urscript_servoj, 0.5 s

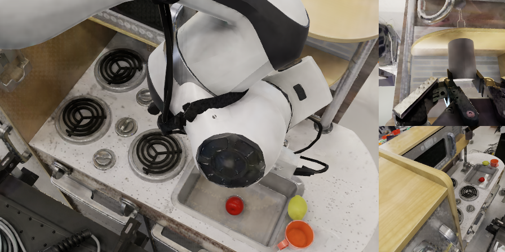R joints 19 34 -43 -116 123 138 -125, 683 -212 325, 82 13 -56, -15 99 1, 37. Camera 228 -311 906, 42 25 -87, 51 -86 0
servoj([0.3277, 0.5983, -0.7555, -2.0322, 2.1503, 2.4010, -2.1893])
rq_move(147)

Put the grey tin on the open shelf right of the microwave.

servoj([0.3084, 0.7052, -0.7355, -1.9220, 2.2006, 2.4162, -2.1639])
rq_move(254)
